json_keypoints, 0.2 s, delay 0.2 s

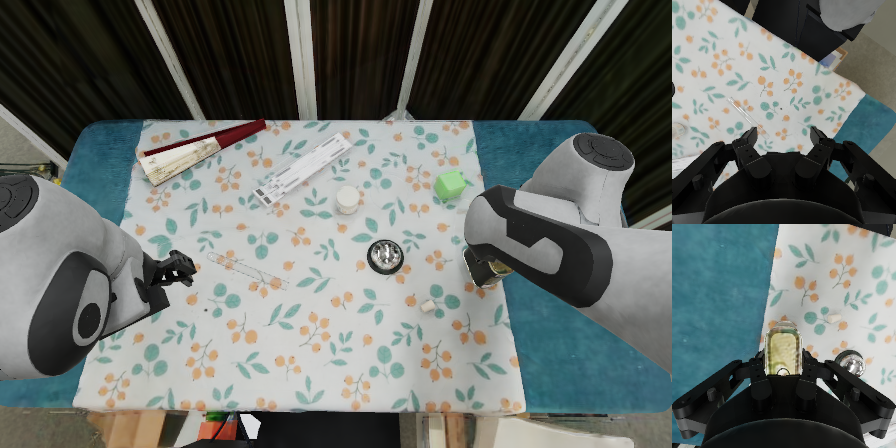R 472 -341 123, -5 1 -100, -25 97 2, 48. L 344 260 212, 0 0 -100, -51 86 0, 82. Camera 215 -34 818, 40 2 -92, 5 -100 0
{"right": {"points": [477.9, -341.5, 242.4, 480.4, -373.7, 121.9, 463.0, -307.5, 123.3]}, "left": {"points": [343.4, 259.4, 331.8, 317.5, 303.4, 211.7, 370.1, 215.7, 211.8]}}

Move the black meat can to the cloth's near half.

{"right": {"points": [432.0, -294.4, 252.4, 436.4, -307.6, 132.4, 426.4, -281.1, 132.4]}, "left": {"points": [343.5, 259.3, 331.8, 317.5, 303.3, 211.7, 370.3, 215.5, 211.8]}}
